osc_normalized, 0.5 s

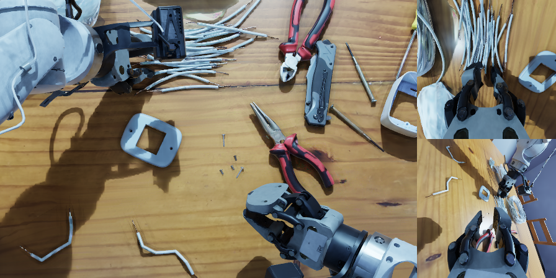R 275 -59 108, 50 82 -29, 70 -19 68, 24. L 503 78 23, 17 -46 -87, -98 -5 -17, 17. Camera 216 2 902, 19 -1 -98, -7 -100 0

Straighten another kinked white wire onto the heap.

[-0.018, -0.018, 0.001, 0.069, 0.080, -0.095, 0.58, -0.223, 0.017, 0.276, 0.041, 0.006, -0.253, 0.58]
